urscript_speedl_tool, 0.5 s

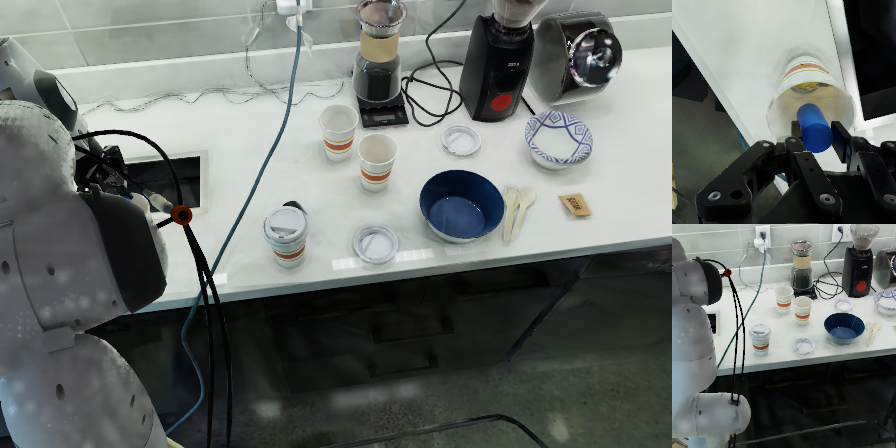R -411 830 583, 25 96 -10, 23 4 97, 29. Camera 972, 0 84 54, 100 0 0

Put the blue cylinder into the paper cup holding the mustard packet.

speedl(in_tool([0.011, 0.001, 0.041, 0.00, 0.00, 0.00]), a=5)
rq_move(254)
